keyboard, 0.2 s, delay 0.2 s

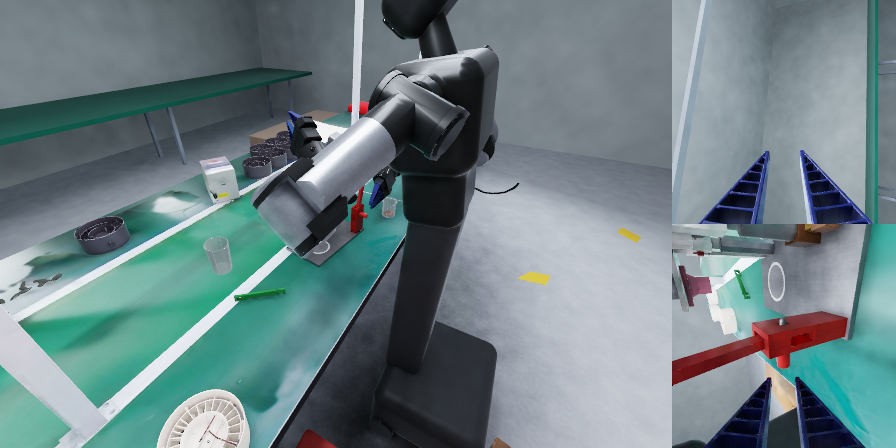R 126 535 913, -54 49 -68, 30 87 40, 24. L -131 230 879, -40 -37 84, -27 92 27, 30. Camera 644, 0 56 83, 100 0 0

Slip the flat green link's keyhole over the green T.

R> x1 L> a15 f10 s21 i5 q4 l6
